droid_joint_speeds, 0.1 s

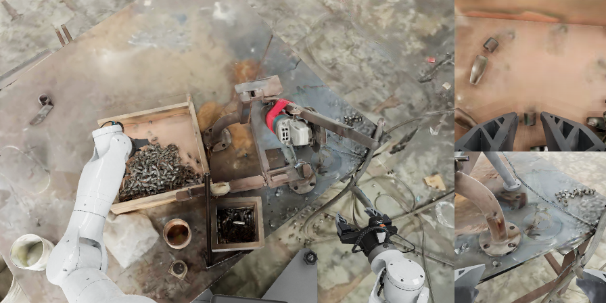R joints -119 -80 125 -135 -1 49 49, 350 -297 166, 77 25 -59, 28 -96 -4, 79. L joints 57 -48 -63 -68 -96 55 47, 526 392 25, 34 5 -94, 36 -93 9, 18. Camera 64 46 1267, 37 2 -93, 11 -99 2

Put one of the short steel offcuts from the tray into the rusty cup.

[0.00, 0.00, 0.00, 0.00, 0.00, 0.00, 0.00, 0.00, 0.00, 0.01, -0.01, 0.00, -0.01, 0.00, 0.01, 0.78]
